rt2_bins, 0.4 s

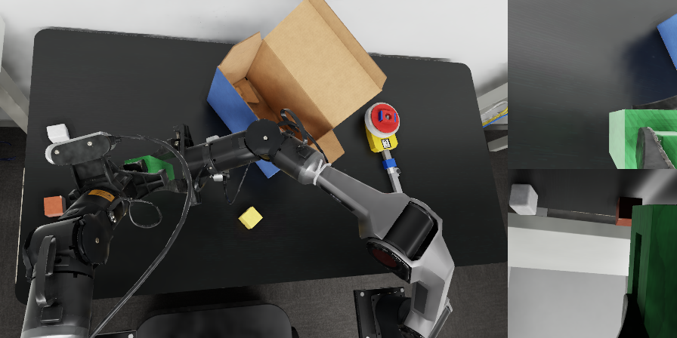R 325 187 159, -5 83 -55, -100 -8 -4, 44. L 317 219 228, 56 -30 -78, 7 -91 40, 23. Camera 163 197 850, 22 -27 -94, -12 -96 25

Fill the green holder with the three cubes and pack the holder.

0 129 128 128 128 128 128 163 128 129 127 129 128 129 255
